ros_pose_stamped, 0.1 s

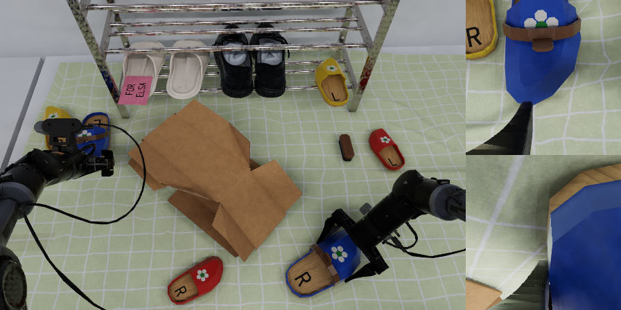R 221 -176 25, -30 54 -79, -88 -47 2, 87. L 436 362 102, 60 -3 -80, -3 -100 1, 99. Camera 6 50 777, 54 -2 -84, -3 -100 0
right_pose: {position: {x: 0.2209, y: -0.1762, z: 0.0247}, orientation: {x: -0.809, y: 0.490, z: 0.283, w: 0.159}}
right_gripper: {position: 0.0870}
left_pose: {position: {x: 0.4355, y: 0.3617, z: 0.1019}, orientation: {x: 0.949, y: -0.014, z: 0.315, w: 0.010}}
left_gripper: {position: 0.0988}

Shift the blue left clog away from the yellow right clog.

right_pose: {position: {x: 0.2238, y: -0.1782, z: 0.0209}, orientation: {x: -0.806, y: 0.496, z: 0.284, w: 0.158}}
right_gripper: {position: 0.0457}
left_pose: {position: {x: 0.4591, y: 0.3752, z: 0.0890}, orientation: {x: 0.949, y: -0.005, z: 0.314, w: 0.007}}
left_gripper: {position: 0.0998}
